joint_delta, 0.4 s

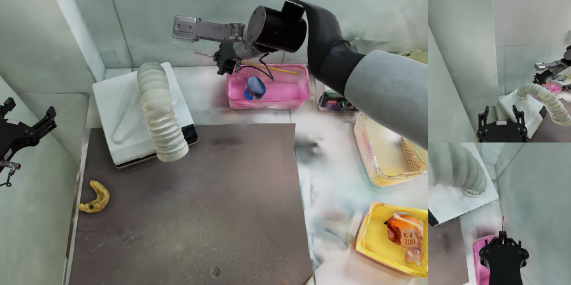R joints 94 12 -116 -52 56 23 29, 655 -22 119, 46 34 -82, 89 -19 42, 5. L joints 5 13 -32 -125 -2 48 -47, 465 323 231, 93 -27 -27, -28 -96 -2, 71. Camera 118 16 790, 43 -2 -90, -5 -100 0

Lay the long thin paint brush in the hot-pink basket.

R461507508524504454483495
